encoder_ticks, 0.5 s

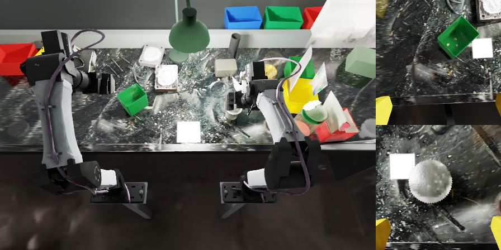R joints 3 78 63 -53 0 2, 309 -235 154, 39 1 -92, 2 -100 0, 94. L joints 12 76 99 -83 6 11, 275 290 315, 50 0 -87, -1 -100 -1, 94. Camera -181 -16 890, 48 0 -88, 0 -100 0
2080,2932,2768,1451,2053,2067,94,2183,2918,3169,1103,2116,2173,94

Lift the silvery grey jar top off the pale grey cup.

2110,2973,2716,1559,2070,2104,94,2183,2918,3169,1103,2116,2173,94
